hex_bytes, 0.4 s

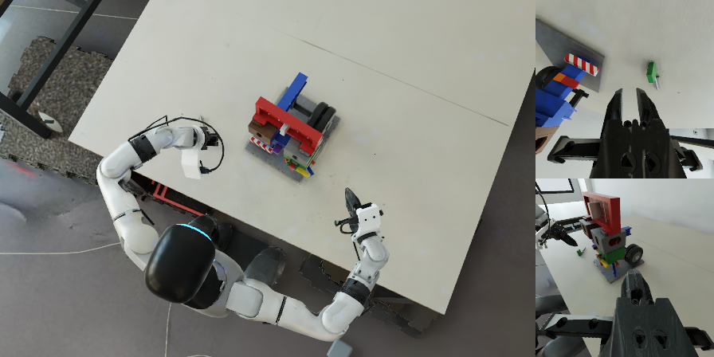R 200 1183 245, -30 21 93, 95 1 31, 0. L -155 1307 426, 35 89 30, -94 32 14, 22. Camera 1398, 0 97 23, 100 0 0

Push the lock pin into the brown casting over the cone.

7F38027FF8067F4801FFF8888ED8B43DB88550EBB3
